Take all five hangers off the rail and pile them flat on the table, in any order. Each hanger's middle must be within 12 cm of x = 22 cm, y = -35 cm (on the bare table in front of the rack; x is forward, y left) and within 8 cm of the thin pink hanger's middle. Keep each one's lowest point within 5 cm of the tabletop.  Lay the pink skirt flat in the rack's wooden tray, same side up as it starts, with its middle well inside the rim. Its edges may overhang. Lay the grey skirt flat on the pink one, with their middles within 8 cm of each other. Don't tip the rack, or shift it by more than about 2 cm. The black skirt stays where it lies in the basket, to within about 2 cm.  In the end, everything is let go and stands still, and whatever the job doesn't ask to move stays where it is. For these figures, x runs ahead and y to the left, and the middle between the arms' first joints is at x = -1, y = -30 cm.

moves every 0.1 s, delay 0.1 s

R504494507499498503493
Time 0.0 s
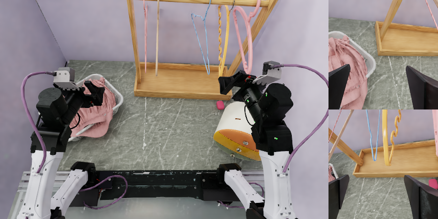C559 R565636363482509598593534514087 L440654363521516596596475484086

R507489514498497506493
R510483526498495510487
R505479534498491513492
R500477537498488515494
R495477527501488512500
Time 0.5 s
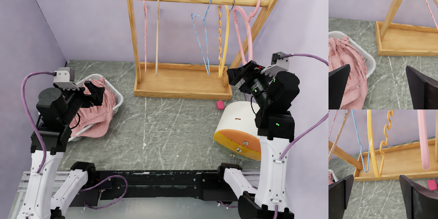C559 R572634371484513598590542509073 L440654363521516596596475484086

R496472525503488513492
R498470525504488514492
R503460529505488516494
R501468522505490512500
R505471518503489515492
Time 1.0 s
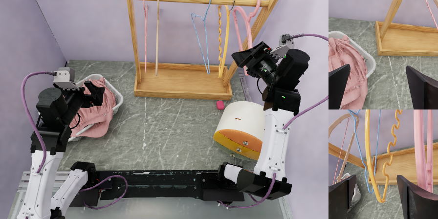C559 R576628386474513596581557514065 L440654363521516596596475484086

R511470512503488519492
R521464505504487523487
R528467499504486525492
R526478492501483526495
R524482490501480526500
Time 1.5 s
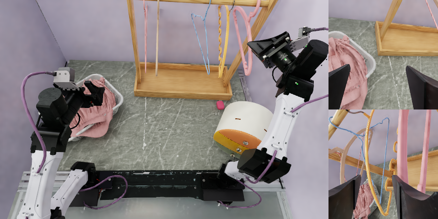C559 R588622391466505594562576519050 L440654363521516596596475484086

R521493493498478524500
R520505497495477523500
R514518502492477520500
R510522504492479517500
R504520503494482513500
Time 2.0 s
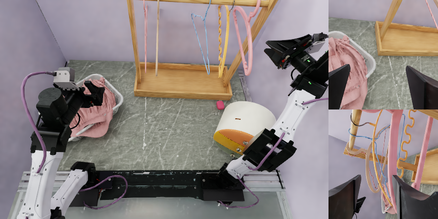C559 R601623392450496586532592523050 L440654363521516596596475484086

R498514504496486509500
R494509504497490506500
R492505506498492504500
R491506507498494503500
R492508509498494503500
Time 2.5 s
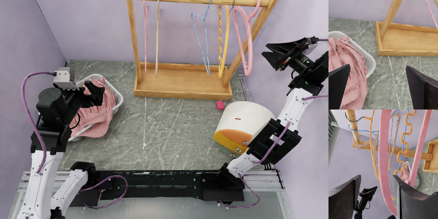C559 R602628395439494579519596522050 L440654363521516596596475484086

R494508507498496503500
R494506507498496502500
R492504507499497501500
R490504509499497501500
R492503508
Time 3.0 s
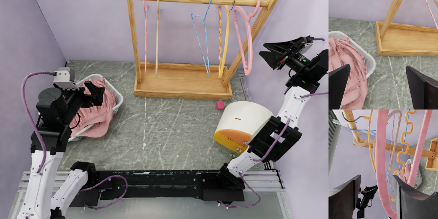C559 R601630397437493577516596522050 L440654363521516596596475484086

R495502506
R497500504
R498500503
R498499503
R498499503
R498499503
R498499503
R498499503
R498499503
R498499503
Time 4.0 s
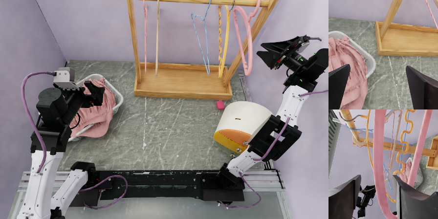C559 R599631398435494576515597521050 L440654363521516596596475484086

R499499502
hold
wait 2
R493498510 L504499507500502497494
R486497519 L508498513499504494494
R482497523 L513497526499507490488
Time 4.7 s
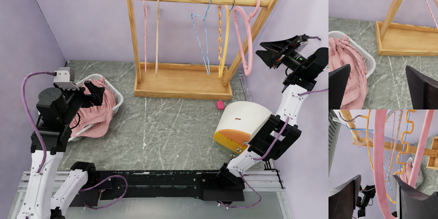C559 R598630400435493575515596522050 L440655364521517596595475484083

R484500522 L519493536500509487492
R489502520498503501500 L522487542503511484494
R496503514499503500500 L520482532506510487500
R495502513499503500500 L521475530508510486493
R493502513 L522470530509510485493
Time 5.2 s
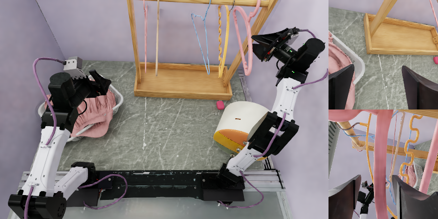C559 R591629407434493575515597522050 L445661377530524592590461481073

R491501515 L525470537509511483495
R493501511500501500460 L527472541508512481492
R497502507500501500460 L530471539508514479493
R501502503500501500460 L525467528510512481495
R502501501500501499488 L527463522511513480493
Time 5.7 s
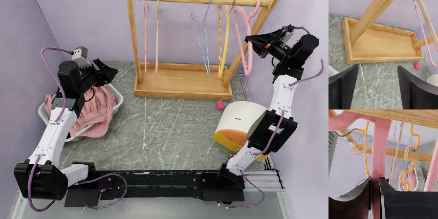C559 R588629411435493576515597521010 L453662392543518589578444474061

R502501500500501499492 L529462518511513478493
R502501500500501499492 L532462515511515475491
R501501500500501499493 L533465513509516474500
R501492497 L534465507509517473500
R501481495 L534466503509517473500
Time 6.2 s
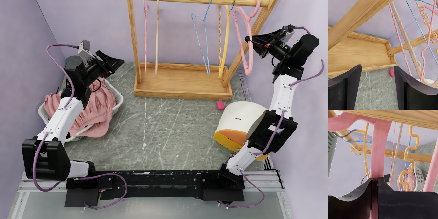C559 R589629411435494576515597521008 L461658402555502584557426464051

R501475487 L532468501508517473500
R500472480 L530472499507517473500
R500480468 L525477496505517474500
R498482457 L520479493505516475500
R497482456 L513481490505513481500
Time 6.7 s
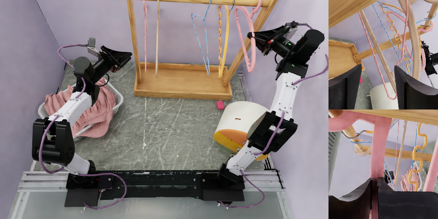C559 R589624409436495577514597518008 L471652406565481574526414455051

R493484454503498498492 L513480492506510486500
R492490459502497499492 L513481494505508490500
R493498464500497500492 L515483497505507493500
R496499468 L513484499504505494500
R496496471502498499493 L511482500505504495500
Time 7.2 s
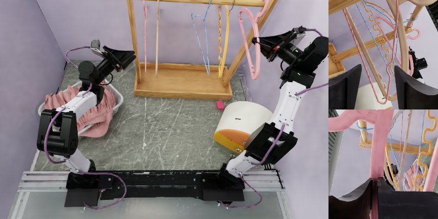C559 R588620397437494577514597519008 L475651406567471568508412454051

R496494475503498498493 L508481498506503496500
R495495478503498498492 L506481498506502497500
R495496479503497498492 L506483499505501498500
R495499479502498498493 L506484500505501499500
R495499478502498498493 L506484501504501499500
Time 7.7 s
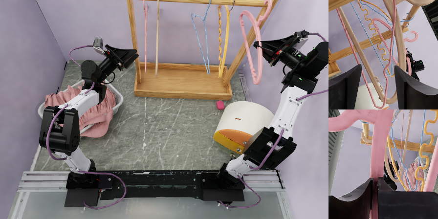C559 R589620392437494577514597519008 L477649406568468566504412453051

R495498478502498498493 L506486503504500499500
R495497480502498498492 L505488502503500499500
R495497484502498498493 L504490501
R496498487502498498493 L503491501
R496498489 L502491501
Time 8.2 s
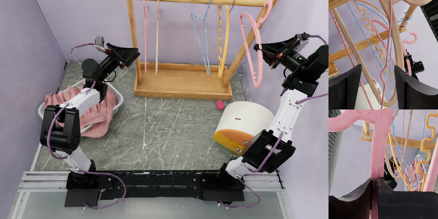C559 R588620389436494577514597519008 L478647407569467565503413452051

R497498489 L502491501
R497498489 L502491501
R497498489 L502490501
R497498489 L502492500
R496498490 L501495500
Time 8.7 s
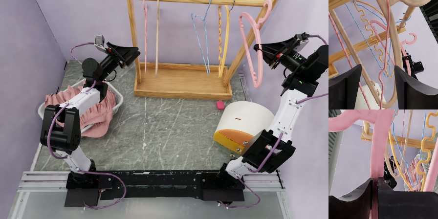C559 R588620389436494577514597520008 L479646407569466564503413451051

R497498489 L500498500
R497498489 L500498500
R497498489 L500498500
R497499490 L500498500
R497498490
R497498489
R497498490
R497499490
R497498490
R497498490
R497498489
R497509485500499499493 L508492507500500500492
R496519480499499499493 L516484514500500500492
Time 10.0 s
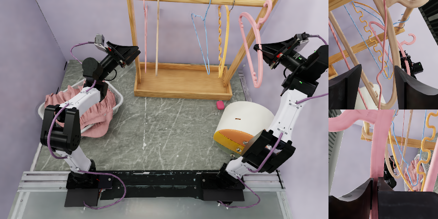C559 R588620389436494576514597520008 L479645407568465564503413450050

R494532483496498499493 L520483518500500500491
R493538488496497498493 L518489519
R492542495495497497493 L514499519497498502500
R493535496495497498493 L508505516496498502500
R491536500494497498493 L508504515497498502500
